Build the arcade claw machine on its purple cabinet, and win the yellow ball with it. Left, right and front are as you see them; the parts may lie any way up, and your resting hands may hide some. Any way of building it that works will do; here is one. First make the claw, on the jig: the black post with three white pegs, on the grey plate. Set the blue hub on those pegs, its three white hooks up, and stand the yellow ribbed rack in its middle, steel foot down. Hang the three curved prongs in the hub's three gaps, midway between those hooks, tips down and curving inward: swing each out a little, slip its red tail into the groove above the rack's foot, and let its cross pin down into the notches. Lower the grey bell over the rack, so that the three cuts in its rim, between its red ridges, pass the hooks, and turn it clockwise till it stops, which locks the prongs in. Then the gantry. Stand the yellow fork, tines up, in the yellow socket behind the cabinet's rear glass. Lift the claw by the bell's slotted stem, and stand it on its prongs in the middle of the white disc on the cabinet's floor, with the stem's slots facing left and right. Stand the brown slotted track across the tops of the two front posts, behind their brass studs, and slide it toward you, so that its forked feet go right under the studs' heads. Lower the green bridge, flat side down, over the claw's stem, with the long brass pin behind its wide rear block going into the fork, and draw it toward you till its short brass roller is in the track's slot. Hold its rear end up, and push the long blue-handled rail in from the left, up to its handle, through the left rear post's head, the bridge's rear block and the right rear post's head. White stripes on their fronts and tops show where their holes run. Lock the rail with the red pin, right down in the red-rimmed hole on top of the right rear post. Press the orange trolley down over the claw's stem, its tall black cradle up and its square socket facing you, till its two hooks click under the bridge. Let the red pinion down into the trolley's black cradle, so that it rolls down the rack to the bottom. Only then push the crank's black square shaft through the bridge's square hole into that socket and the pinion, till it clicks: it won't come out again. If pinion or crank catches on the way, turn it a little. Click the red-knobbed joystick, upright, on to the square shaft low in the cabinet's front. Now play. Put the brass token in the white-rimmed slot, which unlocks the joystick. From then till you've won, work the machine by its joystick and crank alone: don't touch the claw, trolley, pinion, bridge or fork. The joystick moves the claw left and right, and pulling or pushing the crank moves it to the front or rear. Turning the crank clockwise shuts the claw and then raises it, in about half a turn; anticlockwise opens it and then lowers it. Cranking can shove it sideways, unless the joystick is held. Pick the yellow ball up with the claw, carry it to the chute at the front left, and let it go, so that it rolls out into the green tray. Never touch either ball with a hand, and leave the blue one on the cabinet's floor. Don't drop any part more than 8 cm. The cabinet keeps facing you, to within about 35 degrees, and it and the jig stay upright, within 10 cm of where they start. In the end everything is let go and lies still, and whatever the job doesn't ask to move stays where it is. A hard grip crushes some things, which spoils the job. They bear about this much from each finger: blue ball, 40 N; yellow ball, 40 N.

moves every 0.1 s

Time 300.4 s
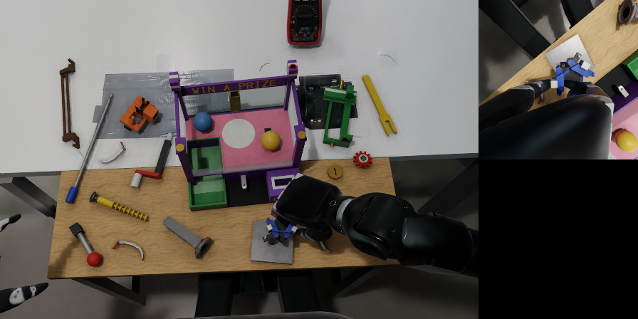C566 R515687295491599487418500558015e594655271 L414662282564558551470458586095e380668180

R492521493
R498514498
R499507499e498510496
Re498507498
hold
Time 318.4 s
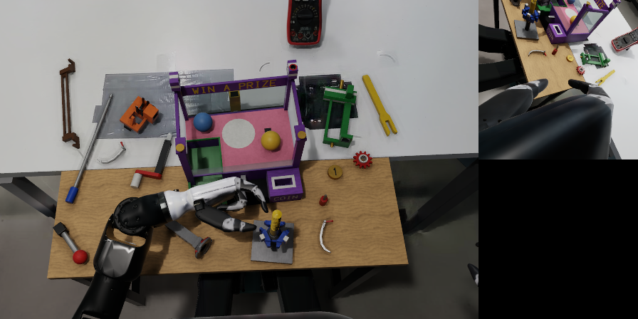C566 R580663279437557553532457584027e607673182 L501683300581501441559496581028e429696249

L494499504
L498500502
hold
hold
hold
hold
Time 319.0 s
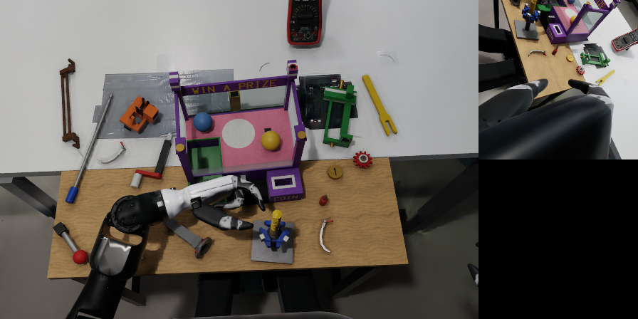C566 R580663279437557553532457584027e607673183 L500683301581502442558497581028e426696249

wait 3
R499505509499495512510 L488498498500494501500
R498510519498491525510 L476496496501488501500
R499513527497489531507 L460494492501482502500
R498512530496489532500e500514533 L452493490501478504500
R498512532493489532500e506508537 L446491487503475506500
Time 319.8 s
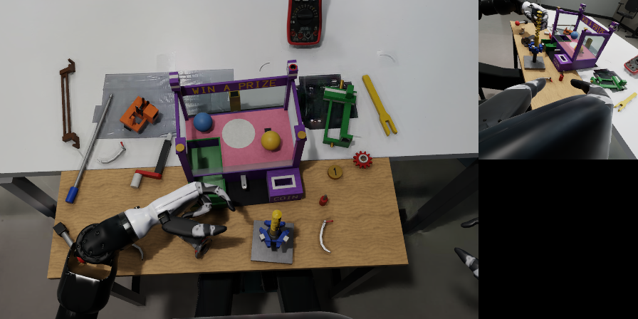C566 R578668287413531539533476591033e605678190 L487679299592505461539497592028e418699237

R499513533490489530500 L444490486504475507500
R499512536487488527500 L445490486504476509500e460493450
R498512538485488526500 L446491486504477510500e460487454
R497511540481489521500 L451491486504481511500
R497511541478490517500e518479555 L457492487504484510500
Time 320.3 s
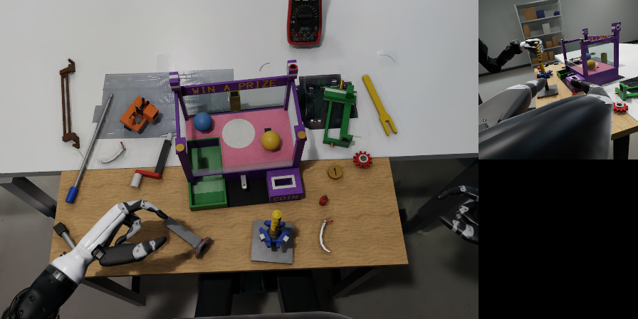C566 R577678304402492517515522596033e608679213 L460673293598520505496491600028e397692213

R497506536481492510500e520472547 L458494488504486513500
R501505530484494502500 L460494488504487512500e452452471
R501502526486496500500 L454494487505486515500
R498502523487496501500 L450492485506485517500
R498501521489497499500e513469529 L447489486507486518500e470447460
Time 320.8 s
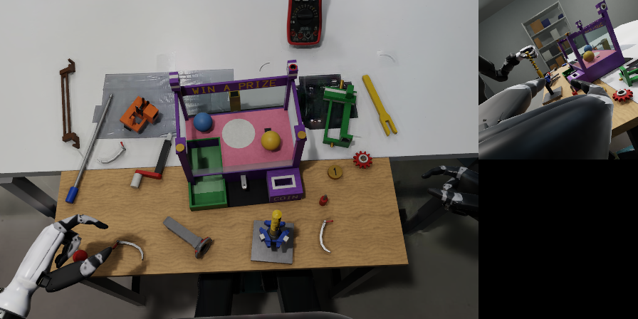C566 R576683315401490512506547588033e612670230 L440668288588538529477481595028e379674199

R499501519490498496500e514464527 L447489486506487519500e473440462
R503500519491499493500 L454491487505491517500
R502498519492499493500 L460494488505493515500
R500498519492500493500 L468497492504495512500e493465478
R500499518492500493500 L473498494503496509500e494467484
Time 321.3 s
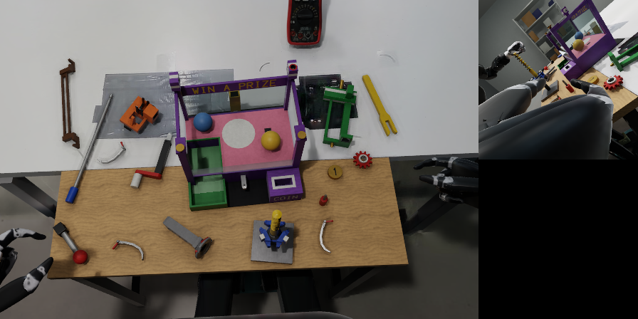C566 R575688322401501511509564576033e616654243 L418663283569555548469463587029e371652183

R501498518493500492500 L481499495502498507500
R501498519495501491500 L484499495501498506500
R500497519496501491500 L490499497501499504500
R499497517495501491500 L496500499
R498498517495502491500 Le497489502
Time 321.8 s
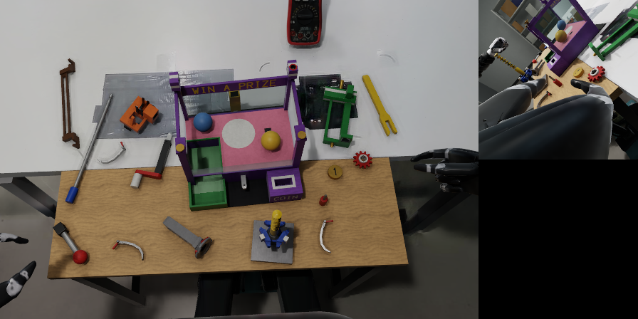C566 R575691329402517512520571568033e615642254 L413662281564558551470458586029e371646180

R498496518496502490500 Le496487502
R496497519496502488500 L500502498
R495497520497503487500 L500502498
R494496521498503486500
R492497520498503487500
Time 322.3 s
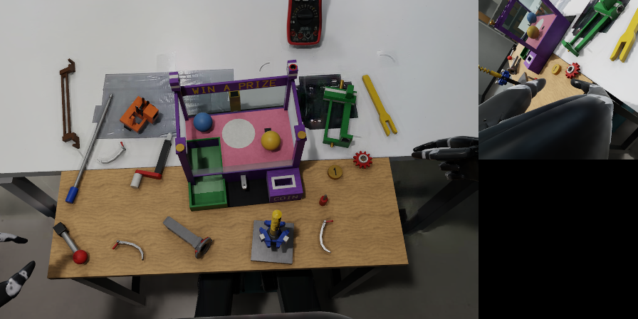C566 R577694335409537517540569560033e611630263 L413662281563559550470458586029e370643181

R490499521499504485500 Le496488504
R490500522499505483500 Le496486504
R488501521499505482500
R488501523500506481500
R487500521502506482500
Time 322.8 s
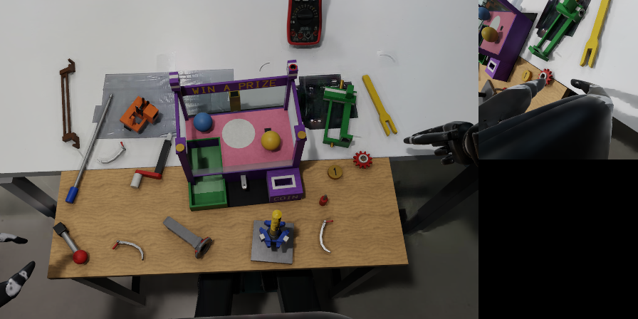C566 R577697345430565529569552550033e598620275 L413662281563559550470458586029e369640182

R487501519503506484500
R488504516504507484500 Le497488505
R489508515504508484500e467498521 Le496487505
R488514517506511481500e458505525
R488515523509513475500
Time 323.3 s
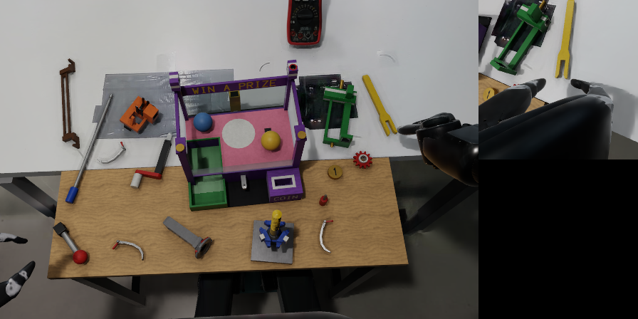C566 R578701354463580547591521537033e584620284 L413662281563559550470458586029e368637183

R483520522510511479500
R482526518509509484500
R487530508504505492500e461531511 Le497489505
R488529502e471522507 Le497488506
R491516501
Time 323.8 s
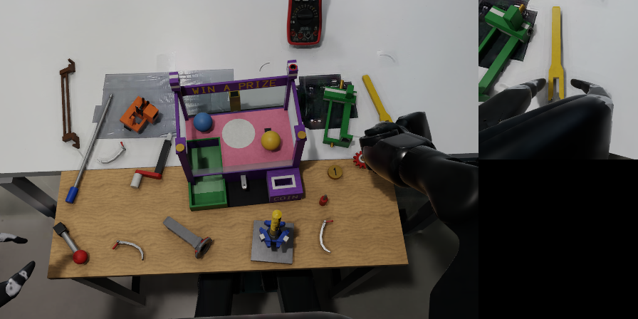C566 R573710361484579559596499527033e567632290 L413662281563559550470458586029e368635184

R494506501
R496502500
R497501500
R498501500
hold
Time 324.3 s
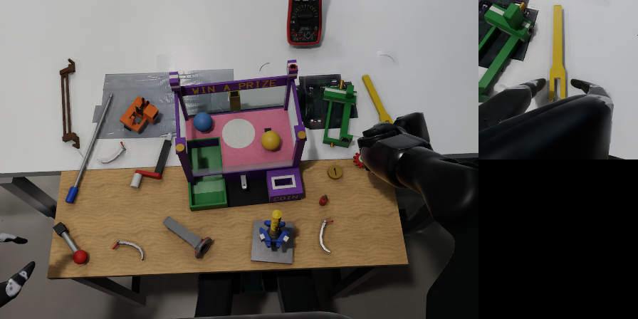C566 R573711361484579559596499528033e566633290 L413662281563559550470458586029e367634184

hold
hold
hold
R499503502
R499505503
R498508502499500499500
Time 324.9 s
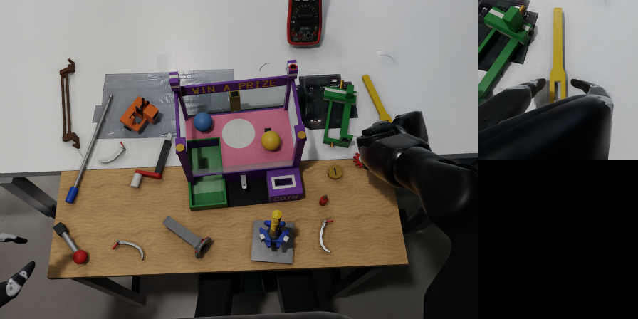C566 R572711362483578560596499528034e565634290 L413662281563559551470458586029e367634184

R499507501
R499507499
R500506499
R500506499
R500506498
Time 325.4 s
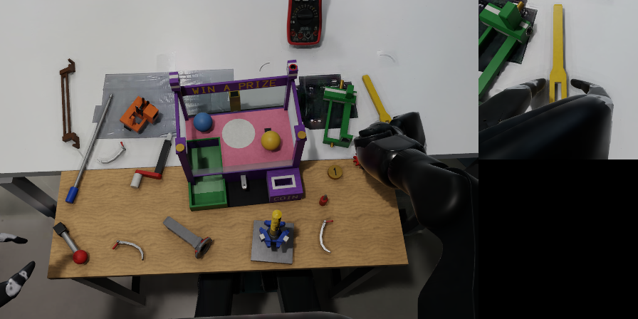C566 R572713363484578560596499527034e563637290 L413662281563558550470458586029e367634184

R500504498
R500503498
R500503498
R500503497
R500503497
R501502498
R501502498
R501502498
R500500500500500500500
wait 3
R498499500500500500464
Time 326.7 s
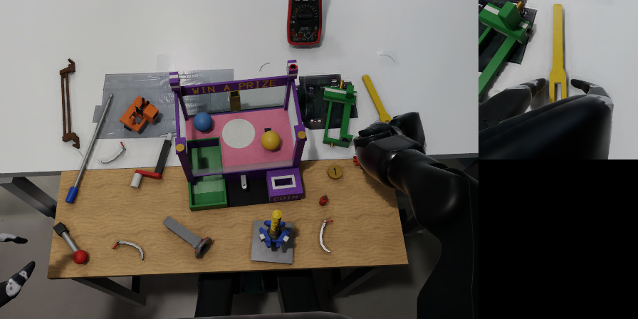C566 R572714363484578560596499527027e563638290 L413662281563558551470458586029e367634184

R497498500500500500464
R497497501500500500483
R497497502500500500483
R498497502501500500483
R498497502
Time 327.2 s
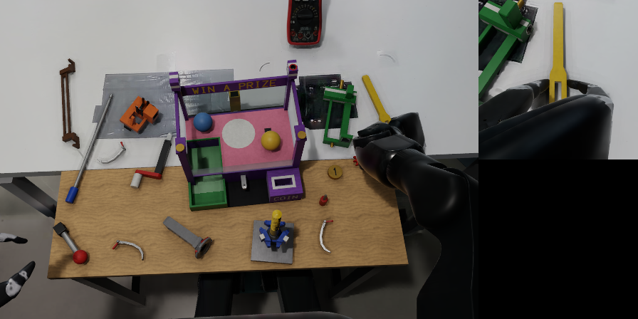C566 R572714362484579559596499528021e563638290 L413662281563558551470458586029e367634184

R498497502
R498497502
R498497502
R499498502
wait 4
R501489501
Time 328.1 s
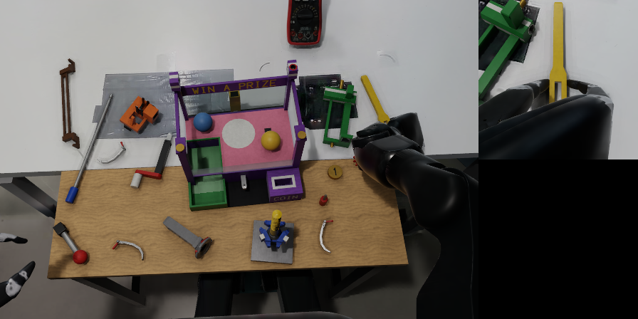C566 R571714362484579559596499528021e563636290 L413662281563558551470458586029e367634184

R502480500
R507465501502496497490
R515453503505493494490
R514443501511485492490
R509439497515480491490
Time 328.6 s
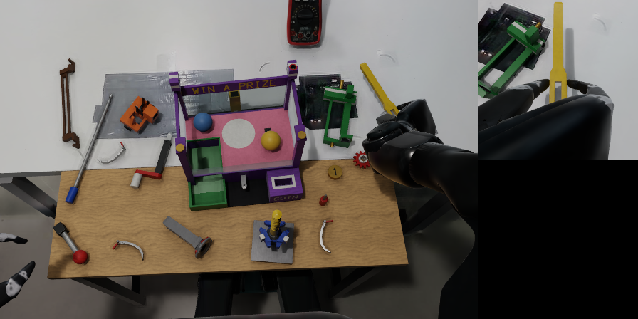C566 R571698361479575563590489543021e570622289 L413662281563558551470458586029e367634184

R495441498516479496490
R483443504517479501490
R473446510516480504490e524480487
R469450512515482504490e520488489
R469452514515484505490
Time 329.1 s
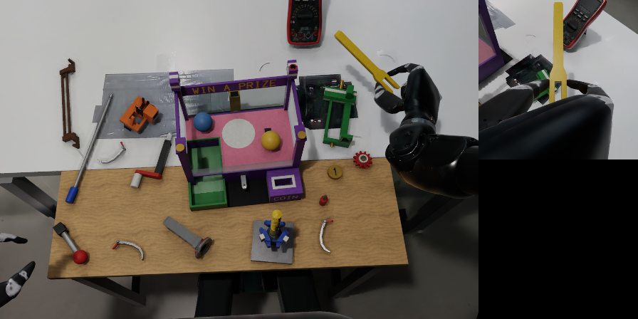C566 R559673364454556569570475567021e581610284 L413662281563558551470458586029e367634184

R469454515514484505490
R466453516515483503490
R465451517515483502490e506502497
R466450515515483500490e507504497
R473453512515485500490
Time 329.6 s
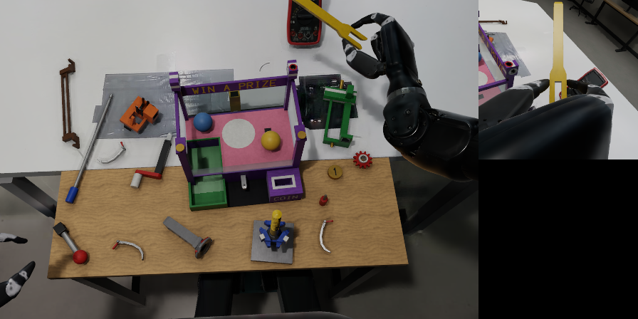C566 R539649371431535563549460577021e582609283 L413662281563558551470458586029e367634184

R478455508515485497490
R475451506517484496490
R476448503518484493490e506503498
R477447501518484490490e507505497
R489457500516488488490
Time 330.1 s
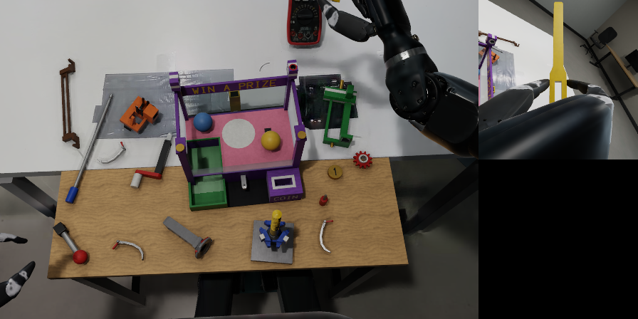C566 R526625372417527549521434572021e583608283 L413662281563558551470458586029e367634184

R501465501516491485490
R504468501515492482490
R508468502515494481490e505497497
R513478504513497478490e506500497
R521487507510500478490
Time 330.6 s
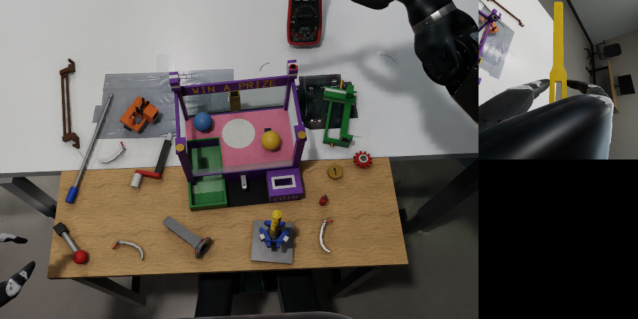C566 R526612372421539547491417555021e583606283 L413662281563558551470458586029e367634184

R520503510507502473490
R514509512508503469490
R495513510509500467490
R476519506508497465490
R455521500510493465490e472492510
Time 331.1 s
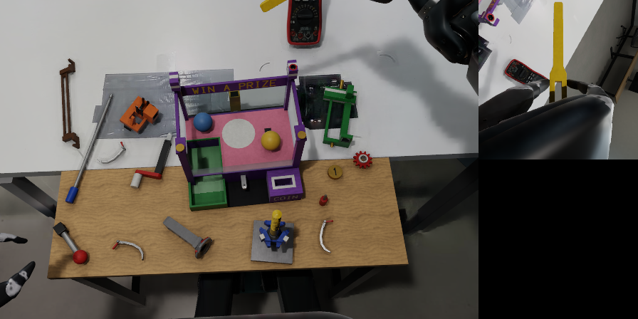C566 R528620377454569556444428541021e577602284 L413662281563558551470458586029e367634184

R446519497512490467490e469493510
R445518493512488470490
R447518492513487469490
R450514491515486469490
R452513491515486469490
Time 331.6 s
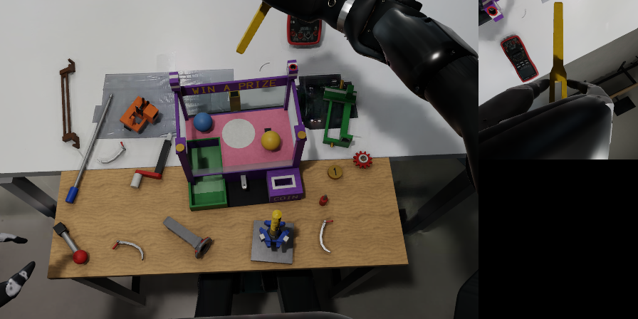C566 R505631373481573566407464513021e561598287 L413662281563558551470458586029e367634184

R457518491515486469490
R461522491516486470490
R472537494511490478490
R481550496507493486490
R492550498503496493490
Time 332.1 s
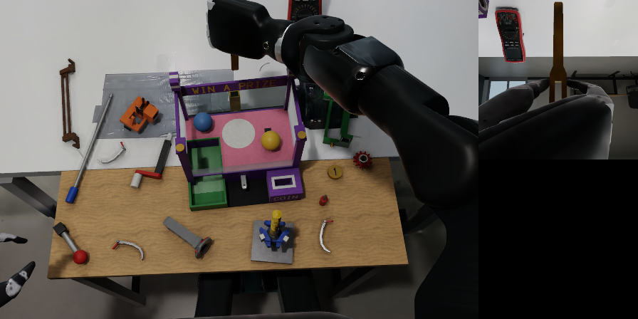C566 R491645371494562578400500493022e548599289 L413662281563558551470458586029e367634184

R497548497500498497490
R500535498
R501527498
R502515499
R502507501
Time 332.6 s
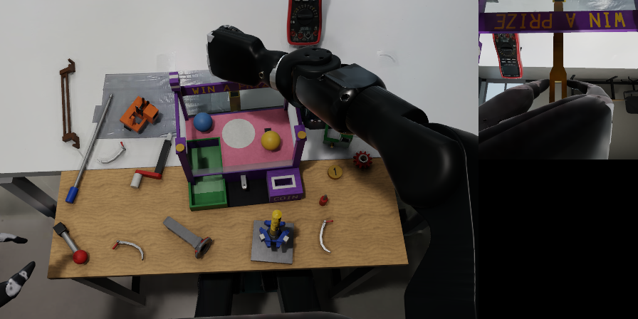C566 R490658369494563577400501491022e547606291 L413662281563558551470458586029e367634184

R502501502
R502500502
R502499502
R502499502
R502499501
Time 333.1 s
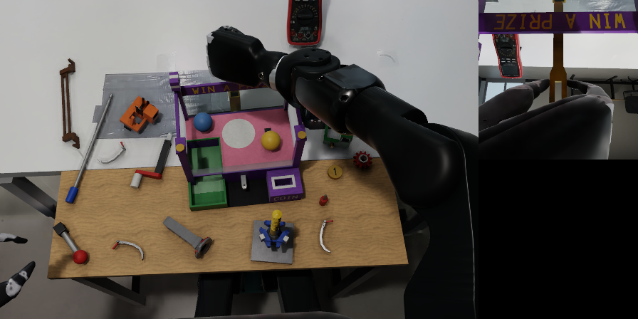C566 R490658369494563578400501491022e547606291 L413662281563558551470458586029e367634184

hold
hold
hold
R500502500499499501490
R499503500498498501490
R499506500
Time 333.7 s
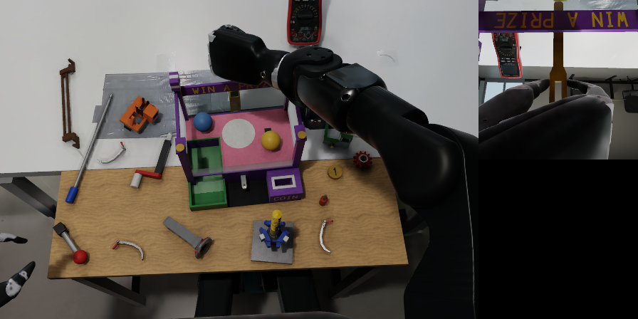C566 R491659370493563578400501491022e547607291 L413662281563558551470458586029e367634184

R499509500
R498508499
R498508499
R499508499
R499508499
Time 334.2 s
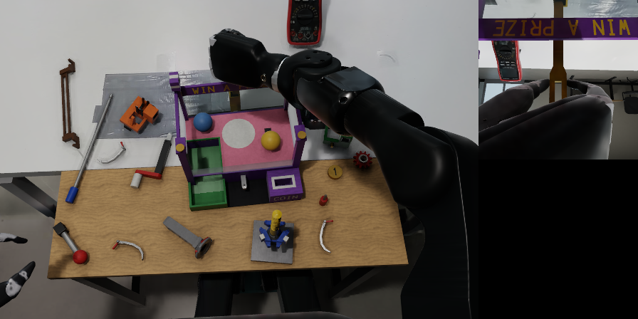C566 R491662370493563577400501490022e546610291 L413662281563558551470458586029e367634184

R499508498
R499510498
R499511498
R500514498
R500515497
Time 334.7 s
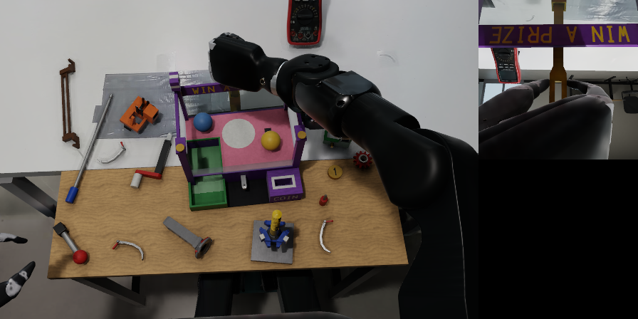C566 R490664370493563577400500490022e546611292 L413662281563558551470458586029e367634184

R501511498
R500510499
R500512499
R500500500500500500490
R500500500
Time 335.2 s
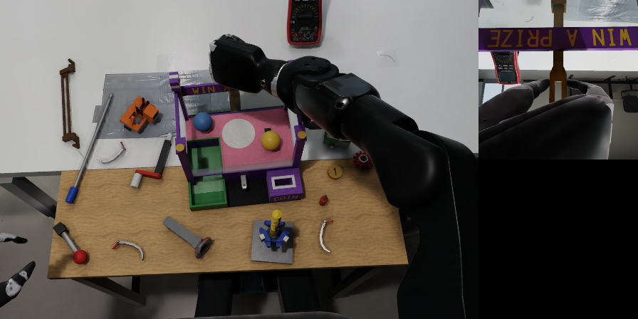C566 R490665370492562578401500490022e546613292 L413662281563558551470458586029e367634184

R501500499
hold
R500499498
R500497496
R500502496
R500506496
